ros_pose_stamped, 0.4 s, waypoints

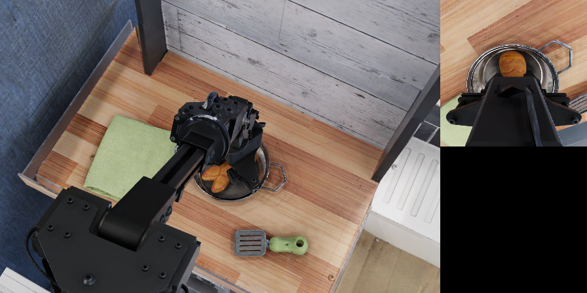R 319 32 18, 0 -1 -100, -43 -90 1, 19. Camera 74 -89 769, 33 18 -93, 48 -87 0
pose: {position: {x: 0.3193, y: 0.0323, z: 0.0185}, orientation: {x: 0.975, y: -0.222, z: 0.003, w: 0.003}}
gripper: {position: 0.0193}

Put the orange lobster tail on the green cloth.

pose: {position: {x: 0.3151, y: 0.0432, z: 0.0708}, orientation: {x: 0.975, y: -0.220, z: -0.010, w: 0.010}}
gripper: {position: 0.0061}
